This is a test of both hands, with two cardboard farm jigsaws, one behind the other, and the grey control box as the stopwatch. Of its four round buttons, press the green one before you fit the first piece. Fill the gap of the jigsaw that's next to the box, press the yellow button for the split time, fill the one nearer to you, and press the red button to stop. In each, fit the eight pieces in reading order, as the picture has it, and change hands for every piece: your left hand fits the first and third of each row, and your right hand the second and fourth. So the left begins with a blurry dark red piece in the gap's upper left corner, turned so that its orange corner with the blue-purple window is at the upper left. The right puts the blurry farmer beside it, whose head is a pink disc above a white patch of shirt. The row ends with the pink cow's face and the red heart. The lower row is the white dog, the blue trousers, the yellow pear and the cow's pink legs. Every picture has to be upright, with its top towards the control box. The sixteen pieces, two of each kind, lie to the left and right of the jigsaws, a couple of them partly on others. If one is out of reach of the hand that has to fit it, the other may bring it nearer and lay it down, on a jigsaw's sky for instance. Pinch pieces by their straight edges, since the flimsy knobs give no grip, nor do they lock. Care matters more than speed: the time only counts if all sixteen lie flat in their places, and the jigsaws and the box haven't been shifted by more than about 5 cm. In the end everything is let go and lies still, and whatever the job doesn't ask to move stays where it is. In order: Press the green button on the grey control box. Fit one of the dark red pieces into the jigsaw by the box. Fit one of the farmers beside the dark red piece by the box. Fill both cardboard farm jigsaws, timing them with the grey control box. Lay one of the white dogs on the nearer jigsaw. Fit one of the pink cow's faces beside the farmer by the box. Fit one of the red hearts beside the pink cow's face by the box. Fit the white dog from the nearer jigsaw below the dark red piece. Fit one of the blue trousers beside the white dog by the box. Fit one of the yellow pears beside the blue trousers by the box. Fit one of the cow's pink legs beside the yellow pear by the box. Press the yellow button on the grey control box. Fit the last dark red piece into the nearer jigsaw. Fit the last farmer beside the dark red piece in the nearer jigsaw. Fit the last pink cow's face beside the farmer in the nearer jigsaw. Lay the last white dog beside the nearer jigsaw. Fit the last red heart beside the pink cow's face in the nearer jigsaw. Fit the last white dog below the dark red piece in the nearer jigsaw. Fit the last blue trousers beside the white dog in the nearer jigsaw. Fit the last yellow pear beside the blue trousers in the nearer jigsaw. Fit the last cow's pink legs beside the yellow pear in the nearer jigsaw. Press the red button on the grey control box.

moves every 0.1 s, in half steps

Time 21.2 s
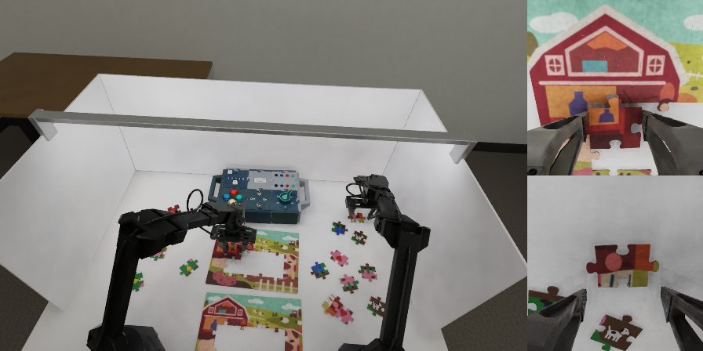C547 R599730401500600498600500495066 L479734370501600497401501511049

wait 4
R500510500 L498506500
R496518500500498502500 L492512500
R496524500 L494512500
R498530498 L494512498
R496534496 L492512496
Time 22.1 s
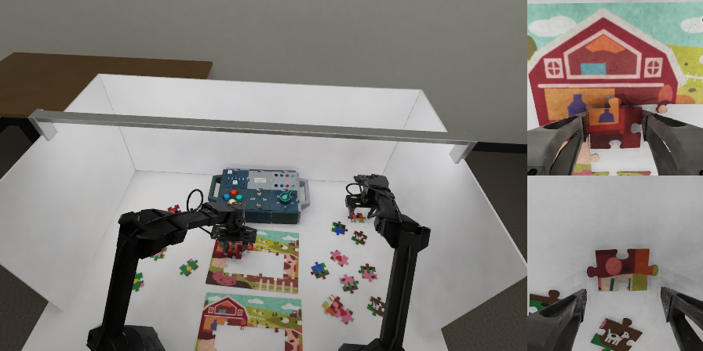C547 R600730402500600500600500495066 L480734370502600498401502511049

R498540492 L492510494
R495540490 L492510494
R497538490 L492512494
R497534490 L492510494
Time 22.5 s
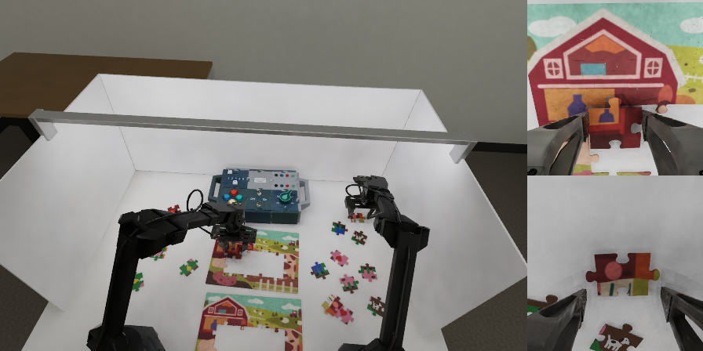C547 R600732402500600501600500495066 L480734370502600498401502511049

R497530490 L492510494
R495528490 L494508498
R495528490 L496508496
R495528490 L498506496
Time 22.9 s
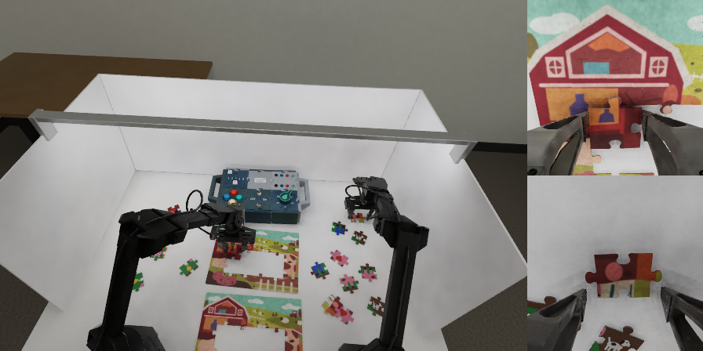C547 R599734402500600500600500496066 L479735370501600497401502511049

R495522490
R498512494
R500506496
R500506496
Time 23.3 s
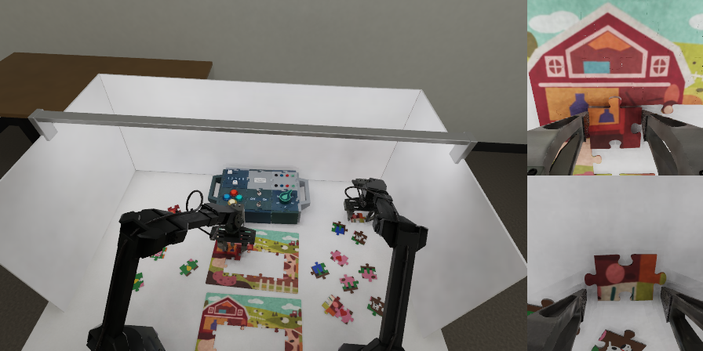C547 R599735402500600499600500496066 L479735370501600497401501511049

R498504498
R500504498
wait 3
R502502498
R500504498
R498506500
R500504498
R500504500
R500506498
R500504498
R500506500
R500504498
R500504498
hold
R500506498
R498506498
R500506500
R500506498
R500506498500500498500
R500506498
